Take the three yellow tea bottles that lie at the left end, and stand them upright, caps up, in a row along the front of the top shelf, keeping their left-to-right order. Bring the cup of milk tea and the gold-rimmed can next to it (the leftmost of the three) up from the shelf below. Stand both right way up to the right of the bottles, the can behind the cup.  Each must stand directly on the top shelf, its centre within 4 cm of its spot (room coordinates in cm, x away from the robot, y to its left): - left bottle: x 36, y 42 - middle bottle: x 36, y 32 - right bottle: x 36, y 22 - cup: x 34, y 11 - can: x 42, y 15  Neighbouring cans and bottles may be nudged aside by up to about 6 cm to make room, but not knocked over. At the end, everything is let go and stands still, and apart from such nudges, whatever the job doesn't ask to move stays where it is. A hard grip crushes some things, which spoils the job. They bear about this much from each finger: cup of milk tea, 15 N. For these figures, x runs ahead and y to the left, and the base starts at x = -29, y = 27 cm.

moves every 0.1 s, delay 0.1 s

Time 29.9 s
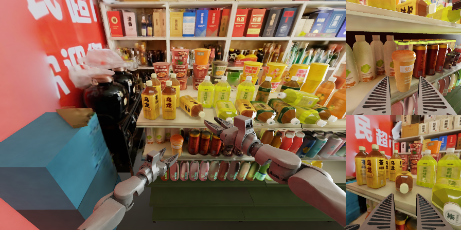C532 R548598397458512590590499543056e607591238 L500650392549524584586498450073e418596252 E500533

R501501498 L501509497
L501507496
L500507496
L500508496
L500508496
L500506497
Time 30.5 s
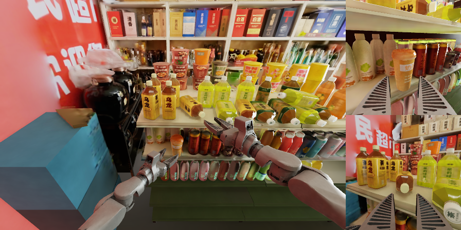C532 R548598397457511590590500543056e607592237 L501651392549524584586498450073e418596252 E500533

L500505497
L500504498
L500503498
hold
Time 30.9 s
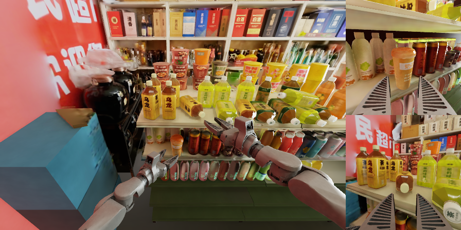C532 R548598397457511590590500543056e607592237 L501652392549525583586498449073e418596252 E500533

hold
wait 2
R494501511 L506503510500501501500
R488503523 L512505521
R488499529 L512501527
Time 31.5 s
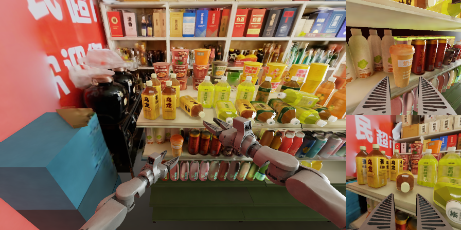C532 R546599399457511590590500543056e606593239 L502655393550526583586499449073e420597254 E500533

R492499526501501499500 L510498525
R493503520 L509496521
R496504512 L505494514
R497504511 L504494511
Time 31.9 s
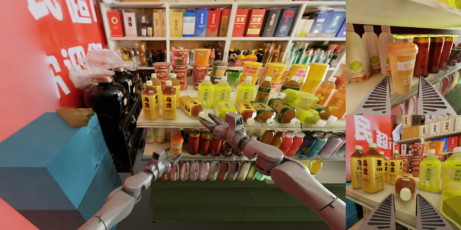C532 R543598407457509590590499543056e602595247 L506657401550527582586499449074e424598262 E500533

R496507510 L505496511
R497506510 L505496511
R497505509 L504495510
R497505507 L503495509
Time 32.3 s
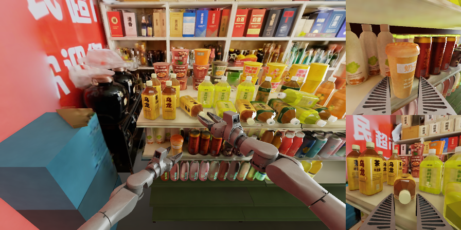C532 R541598411458509590591499542056e600596251 L508658403550527582586499449074e427598265 E500533

R497506506 L503495508
R497507506 L503495508
R497507506 L503495508
R497506505 L502495507
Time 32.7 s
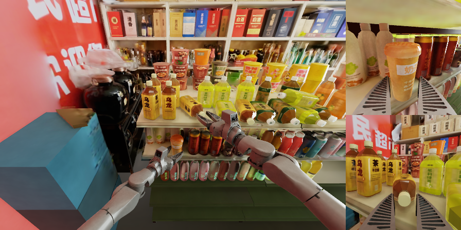C532 R541599413458509590591499542056e599596253 L509658405550527583586499449074e428597267 E500533

R497505502 L501494505501500500495
R498506501 L501494504501500500495
R499507500 L501495503501500500495
R499506500 L500496503501500500495
